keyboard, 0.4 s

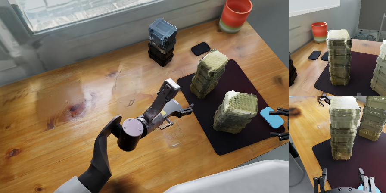R 426 716 278, -89 42 18, 21 1 98, 69. L 129 717 366, 68 38 63, 68 -1 -73, 70. Camera 799, 0 88 47, 100 0 0

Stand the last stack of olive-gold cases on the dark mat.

L> r2
